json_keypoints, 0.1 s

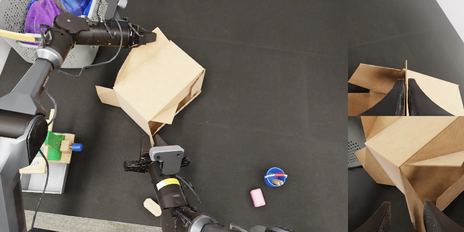R 299 74 111, 83 42 -35, 27 -87 -42, 32. L 564 107 177, 39 -77 -50, -52 -64 57, 3. Camera 85 -12 854, 36 4 -93, 12 -99 0
{"right": {"points": [199.1, 23.3, 153.3, 292.2, 96.9, 121.9, 306.1, 51.4, 100.1]}, "left": {"points": [516.9, 199.4, 237.7, 557.8, 99.7, 183.7, 569.6, 114.1, 170.8]}}

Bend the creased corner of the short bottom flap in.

{"right": {"points": [198.8, 18.2, 153.3, 296.4, 88.0, 127.0, 301.7, 48.2, 93.4]}, "left": {"points": [516.5, 195.9, 238.6, 556.2, 96.6, 183.1, 566.8, 109.3, 171.6]}}
